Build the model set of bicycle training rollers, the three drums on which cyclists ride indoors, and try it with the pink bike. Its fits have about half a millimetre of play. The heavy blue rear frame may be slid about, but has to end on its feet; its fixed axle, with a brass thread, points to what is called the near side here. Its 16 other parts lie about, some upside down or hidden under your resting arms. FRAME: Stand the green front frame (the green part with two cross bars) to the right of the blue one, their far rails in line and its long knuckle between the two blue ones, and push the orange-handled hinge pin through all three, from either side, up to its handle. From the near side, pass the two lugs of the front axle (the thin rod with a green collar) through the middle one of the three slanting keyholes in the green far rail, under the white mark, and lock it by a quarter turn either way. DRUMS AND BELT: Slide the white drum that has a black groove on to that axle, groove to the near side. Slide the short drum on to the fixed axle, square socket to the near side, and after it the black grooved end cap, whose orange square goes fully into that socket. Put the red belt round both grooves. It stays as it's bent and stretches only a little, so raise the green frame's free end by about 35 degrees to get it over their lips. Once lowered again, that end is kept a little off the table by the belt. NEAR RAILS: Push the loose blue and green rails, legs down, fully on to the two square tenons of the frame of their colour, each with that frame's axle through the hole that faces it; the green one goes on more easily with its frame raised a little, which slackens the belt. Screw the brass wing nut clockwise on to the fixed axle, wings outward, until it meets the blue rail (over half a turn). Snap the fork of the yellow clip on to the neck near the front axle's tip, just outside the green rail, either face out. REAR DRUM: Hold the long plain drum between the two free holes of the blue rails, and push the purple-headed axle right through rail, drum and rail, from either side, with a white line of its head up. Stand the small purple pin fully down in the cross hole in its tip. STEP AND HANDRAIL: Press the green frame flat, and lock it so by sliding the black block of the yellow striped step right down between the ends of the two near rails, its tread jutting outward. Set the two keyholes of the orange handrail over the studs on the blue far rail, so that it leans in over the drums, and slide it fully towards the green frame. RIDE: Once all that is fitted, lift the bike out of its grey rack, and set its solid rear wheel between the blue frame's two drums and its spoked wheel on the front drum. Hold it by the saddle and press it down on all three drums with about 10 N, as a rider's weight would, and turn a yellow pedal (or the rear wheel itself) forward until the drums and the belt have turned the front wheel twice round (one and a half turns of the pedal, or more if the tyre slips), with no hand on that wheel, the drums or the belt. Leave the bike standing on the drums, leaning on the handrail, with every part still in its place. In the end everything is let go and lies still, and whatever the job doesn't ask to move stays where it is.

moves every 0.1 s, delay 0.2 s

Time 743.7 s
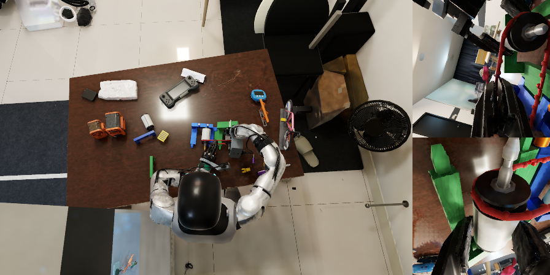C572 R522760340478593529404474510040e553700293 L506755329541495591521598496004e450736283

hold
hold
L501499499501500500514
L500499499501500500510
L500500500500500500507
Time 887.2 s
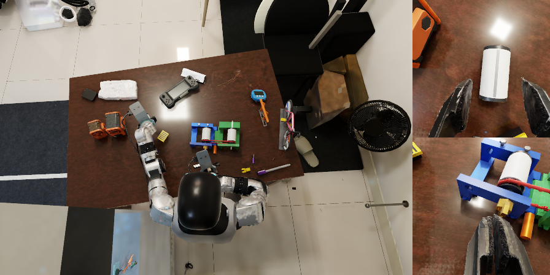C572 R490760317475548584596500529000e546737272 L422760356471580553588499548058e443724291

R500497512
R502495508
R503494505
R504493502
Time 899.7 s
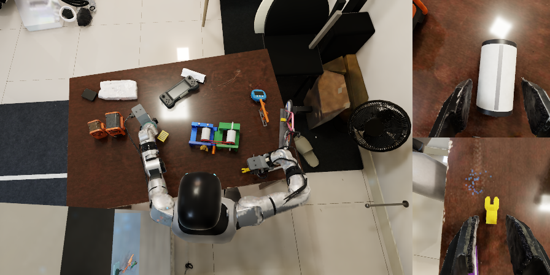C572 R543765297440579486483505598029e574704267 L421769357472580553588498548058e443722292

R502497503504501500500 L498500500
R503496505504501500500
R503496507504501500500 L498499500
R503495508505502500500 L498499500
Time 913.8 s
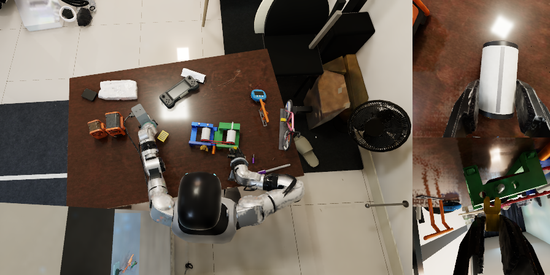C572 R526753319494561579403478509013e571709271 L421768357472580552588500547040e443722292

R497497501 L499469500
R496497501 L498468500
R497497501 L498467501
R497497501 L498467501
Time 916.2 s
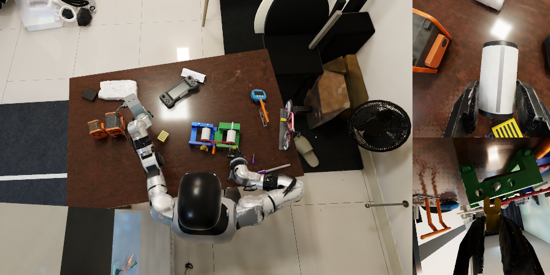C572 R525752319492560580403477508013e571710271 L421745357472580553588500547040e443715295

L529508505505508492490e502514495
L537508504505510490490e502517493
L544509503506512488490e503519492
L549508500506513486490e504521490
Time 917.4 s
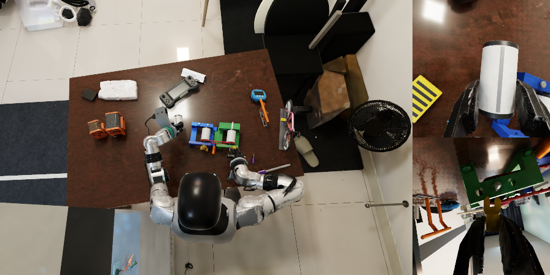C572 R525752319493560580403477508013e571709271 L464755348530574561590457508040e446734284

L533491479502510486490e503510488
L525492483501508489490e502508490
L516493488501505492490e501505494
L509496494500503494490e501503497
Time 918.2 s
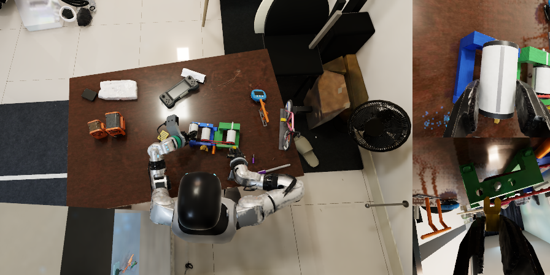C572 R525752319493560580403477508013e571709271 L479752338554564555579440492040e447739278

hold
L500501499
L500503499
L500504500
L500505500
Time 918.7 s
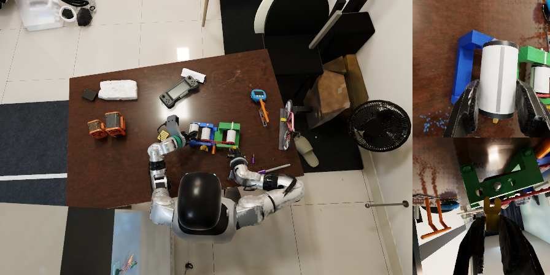C572 R525752319493560580403477508013e571709271 L480752338555563555578438492040e448739278

L500506499
L499506499
L499504500
hold
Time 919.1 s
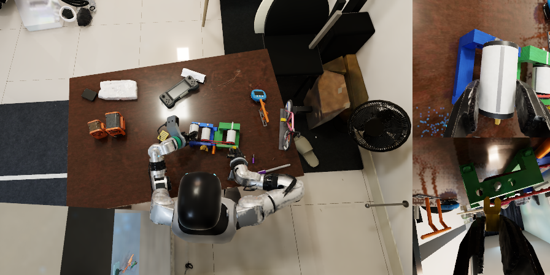C572 R525752319493560580403477508013e571709271 L480754338555563555578438492040e448739277

L500502499
hold
hold
hold
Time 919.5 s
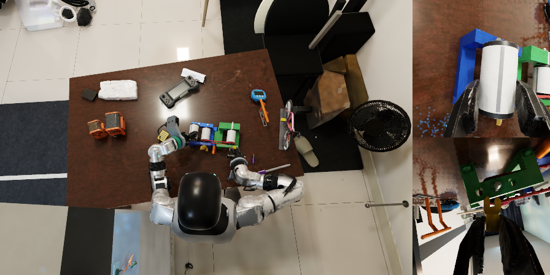C572 R525752319493560580403477508013e571709271 L480754338555563555578438492040e448739277

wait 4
R499501500500502500490
R498502500
R498502501500503501490
R498502501501503501490
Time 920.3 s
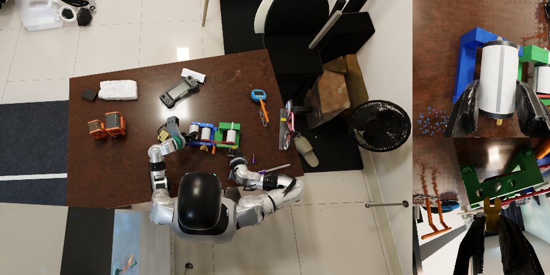C572 R525752319493561579403477509013e570710271 L480755337555563555578438492040e448740277

R497502501500504501490
R497503501500504501490
R499502500
hold
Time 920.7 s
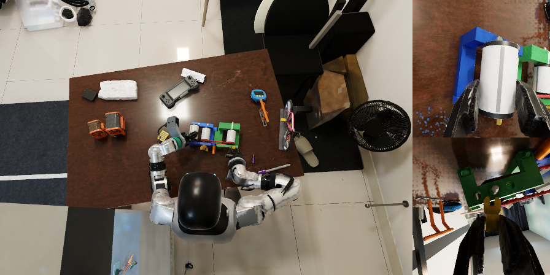C572 R524753320496561579404477513013e569712272 L480755337555563555578438492040e448740277

hold
hold
hold
hold
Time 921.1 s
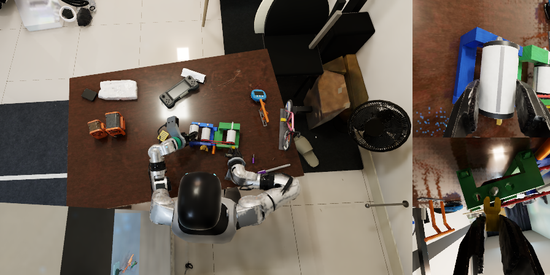C572 R524753320497561580404477514013e569713273 L480755337555563555578438492040e448740277

hold
hold
R499500501
R499501502
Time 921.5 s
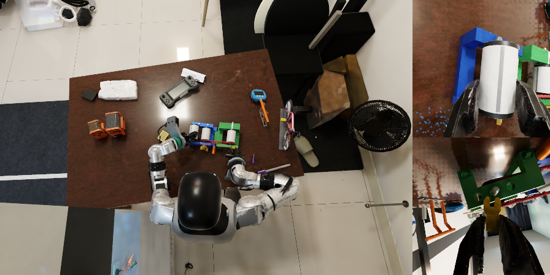C572 R524753320497560580404476514013e569713273 L480755337555563555578438492040e448740277

R499501502
R499501503
R498502503
R499502503
R499502502
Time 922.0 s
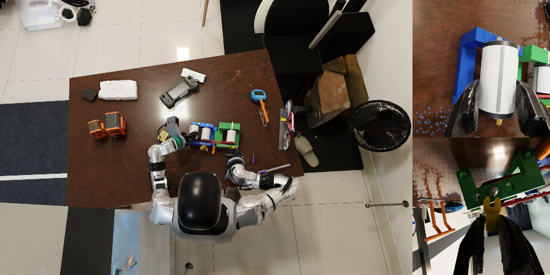C572 R524754320497560580404476515013e568714273 L480755337555563555578438492040e448740277

R499503502
R499504501
R499504501
R500504501
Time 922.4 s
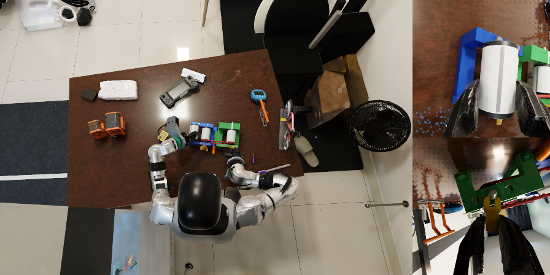C572 R524755321497560580404476515013e568714273 L480755337555563555578438492040e448740277

R500504501
R500503501
hold
hold
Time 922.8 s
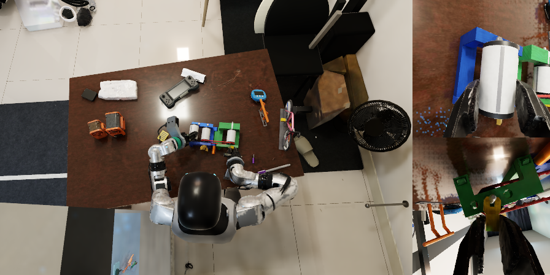C572 R523756321497561580404476514013e568715273 L480755337555563555578438492040e448740277

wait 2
R501502501
R501504500
R502506500
R502507500500499500490
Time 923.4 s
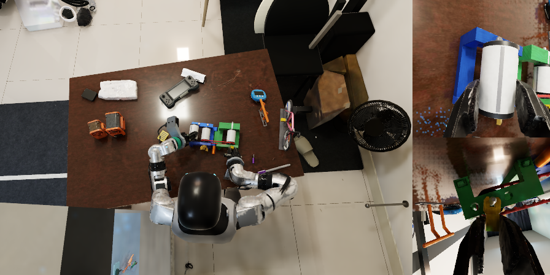C572 R523756321497560580404476514013e568715273 L480755337555563555578438492040e448740277

R501507500
R500507500
R499506499
R498506499
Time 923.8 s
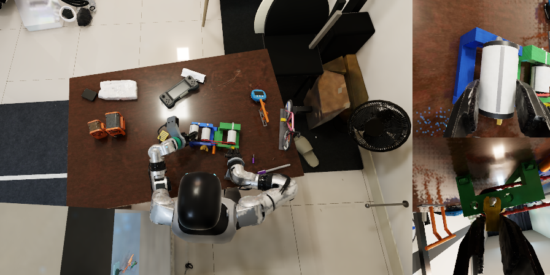C572 R524758321497560580404476514013e568716272 L480755337555563555578438492040e448740277

R498506498
R498506498
R498506498
R498507498
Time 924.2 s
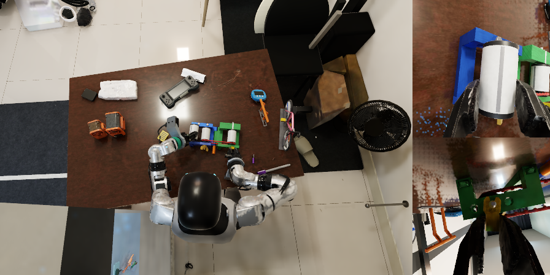C572 R524759321497559581404476514013e567717272 L480755337555563555578438492040e448740277

R498507497
R498507496497498500490
R497506496497498500490
R497506496497498500490
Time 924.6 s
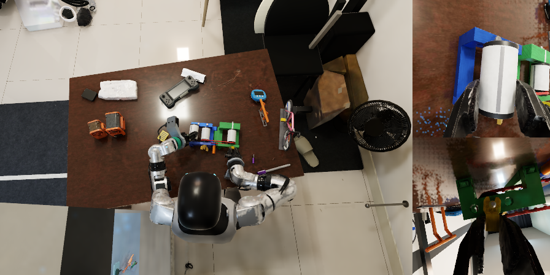C572 R524759322497558581404475514013e567717272 L480755337555563555578438492040e448740277

R497506496
R497506496
R497506496
R497506496
R498506496497499500490
R497506496
R497506496
R497506496
R497506496498498500490
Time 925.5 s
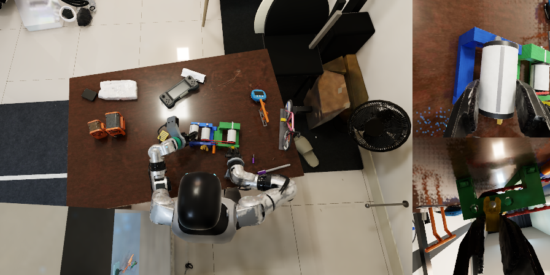C572 R524759322497558581404475514013e567717272 L480755337555563555578438492040e448740277

R497506496498498500490
R497506496497498500490
R497504496497498500490
R497501496497498500490
R496498496497498500490
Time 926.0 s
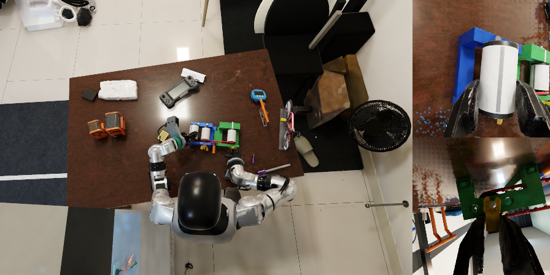C572 R524759322497558581404475514013e567717272 L480755337555563555578438492040e448740277

R495496496
R496494497
R496494497
R498497497
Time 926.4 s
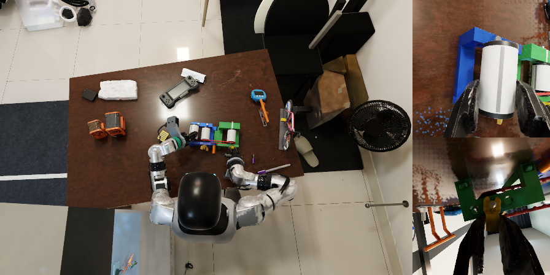C572 R524758322496559581404475514013e567717273 L480755337555563555578438492040e448740277

R499499498
R499500498
hold
hold
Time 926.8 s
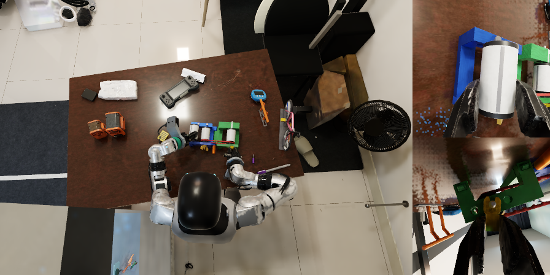C572 R523757321496560580404475513013e567716273 L480755337555563555578438492040e448740277

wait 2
R499500499500499499517
R499500499500500499517
R500500500500500500513
hold
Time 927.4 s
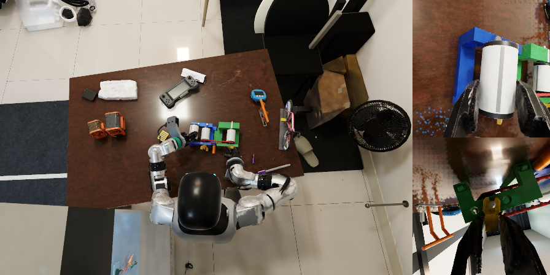C572 R523757321496560580404476513022e567716273 L480755337555563555578438492040e448740277

hold
hold
hold
hold
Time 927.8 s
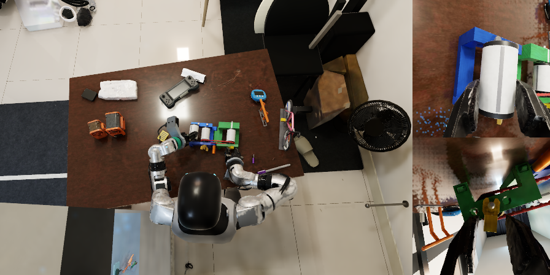C572 R523757321495560580404475513029e568716273 L480755337555563555578438492040e448740277

hold
R502493491
R502486482
R515485490499505500500
R526488502497509501500
R526494507496509501500
R525497510495511503500
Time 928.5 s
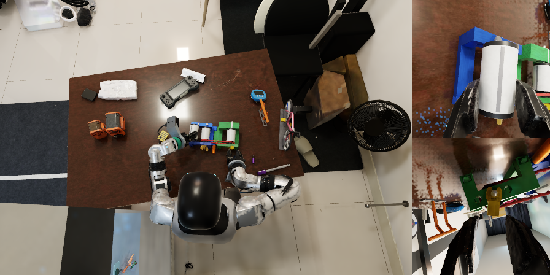C572 R528753318501561579405477519029e570712271 L480755337555563555578438492040e448740277

R528500513494514503500
R526501513495512502500
R522504506493513503500
R521507500490515504500
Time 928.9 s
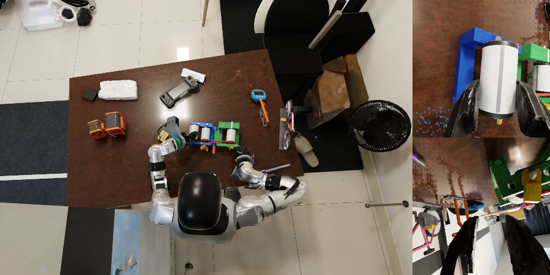C572 R538752321509566574409476533029e572706269 L480755337555563555578438492040e448740277

R520509494488517505500
R518510490487518505500
R513510486487518506500
R511512483486518506500
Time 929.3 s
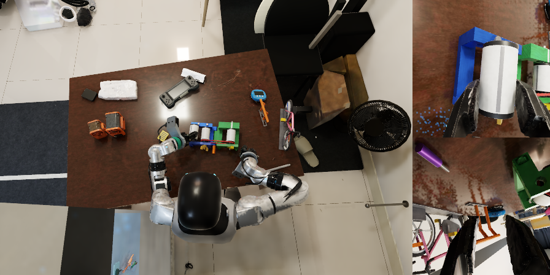C572 R543755320516575565416476549029e573705269 L480755337555563555578438492040e448740277

R509512481486517507500
R507513478486516507500
R507513477486516507500
R508512477486516507500
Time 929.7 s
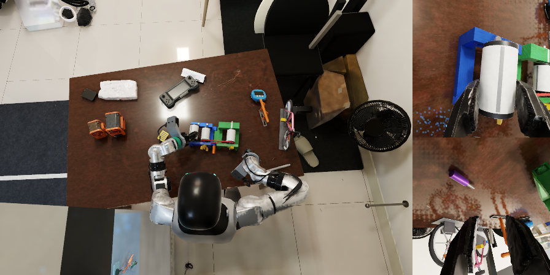C572 R546759314522585548430479568029e573705269 L480755337555563555578438492040e448740277

R509510478485516508500
R510508478485516508500
R512506478486516509500
R513504478486516509500
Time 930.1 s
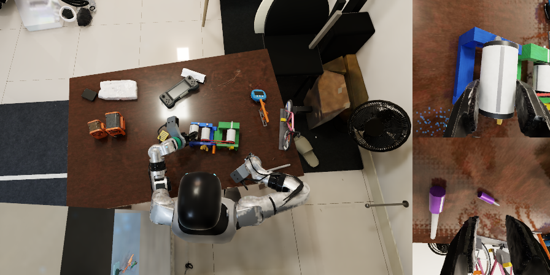C572 R549762306520594529446486583029e574704267 L480755337555563555578438492040e448740277

R514501481488514510500
R511499485490511509500
R510498487492509508500
R505499492494506506500
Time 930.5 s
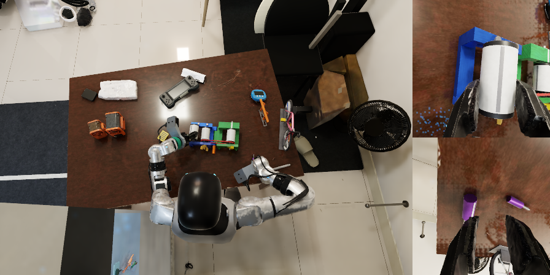C572 R553763298514598511463495593029e575699263 L480755337555563555578438492040e448740277

R506500493495505505500
R506501494496505504500
R508501493496505504500
R505501496497504503500
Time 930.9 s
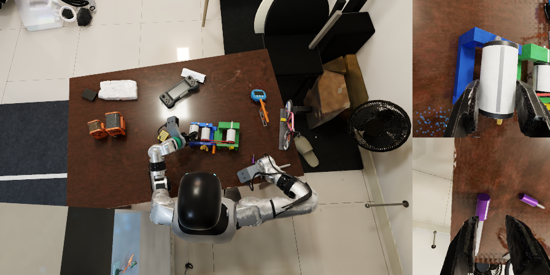C572 R555763295507600503470499595029e576695261 L480755337555563555578438492040e448740277

R503502498498502501500
R502504500
R502506500
R503507499
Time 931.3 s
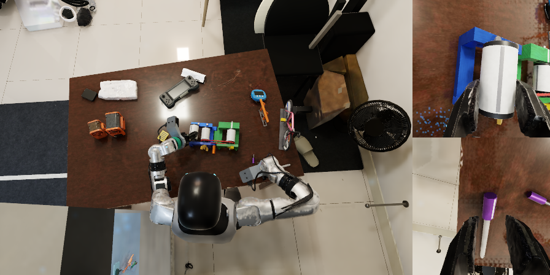C572 R556763294504600501473501596029e576694260 L480755337555563555578438492040e448740277

R504506499
R503504499
R503502499
R503502499
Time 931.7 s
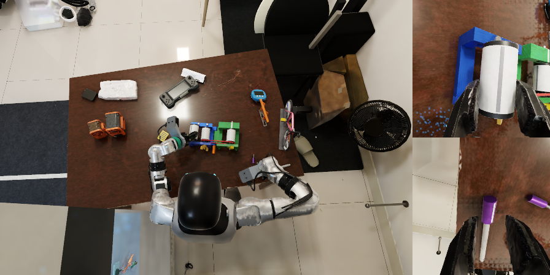C572 R556764294504600500473501596029e576695260 L480755337555563555578438492040e448740277

R503502499
R503502499
R503502499
R503502499
R503502498
R503502499
R502501499
R502501499
R502501499
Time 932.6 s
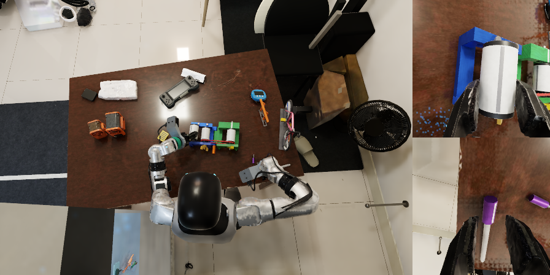C572 R557765294504600500474501596029e576695260 L480755337555563555578438492040e448740277

R502501499
R502501499
R502501499
R502501499
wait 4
R500506500 L500500501
R500511500 L499501502
R500512500 L499501502
R501510500 L499501502
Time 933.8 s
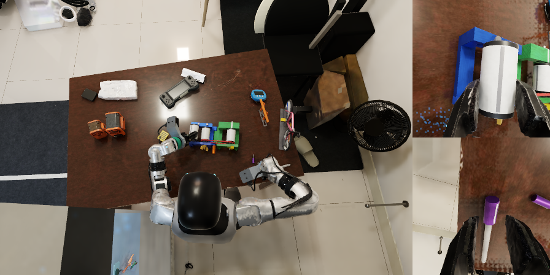C572 R557766293504600500473502596029e576696260 L480755337556562555578437492040e448740277

R500509501 L499500503
R500509501 L499500503
R500507501 L499500502
R500507500 L499501502500499500490
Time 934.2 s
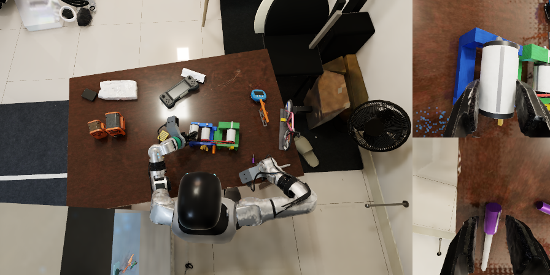C572 R557770293504600500473502596029e576699261 L480755338556562555577437493040e447739277

R499507500 L499501503
R499505500 L499501503e495498501
R500502500 Le495498501
hold
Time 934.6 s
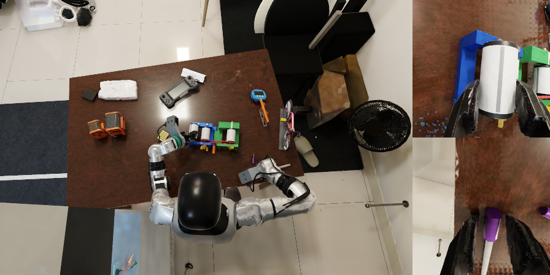C572 R557772293505600500473502596029e576701261 L479755339555562555577437493040e447739277

L502499499
hold
hold
hold
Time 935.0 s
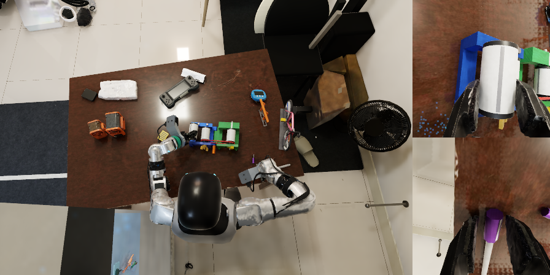C572 R557772293505600500473502596029e576701261 L479755339555562555577437493040e446739277

hold
R499500500500500500471 L500503500
R499500500500500500471 L500506500
R499500500500499500485 L500508501
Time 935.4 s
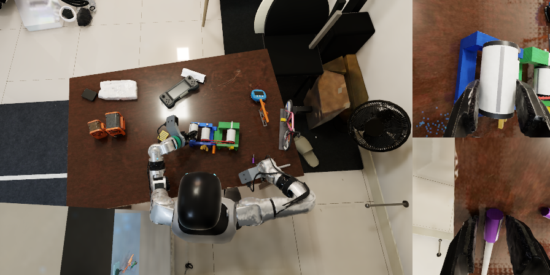C572 R557773293505600500473502596023e576701261 L479755339556562555577437493040e446739277

R499500500500499500485 L499509501
R499500500500499501485 L499509501
L498509501
L498509501
